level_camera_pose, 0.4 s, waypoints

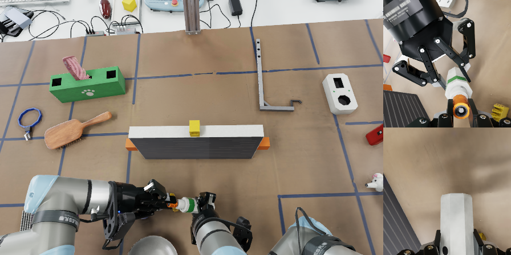R -28 735 80, -23 86 45, -30 38 -87, 39. L -99 684 85, 77 64 1, -54 66 -51, 21. Camera 813, -5 91 41, 100 6 0
R493684270477586545470538413039 L475671271577564501446566449021

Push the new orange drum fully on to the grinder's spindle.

R493684270476586546471539412000 L475670271577564501445566449040
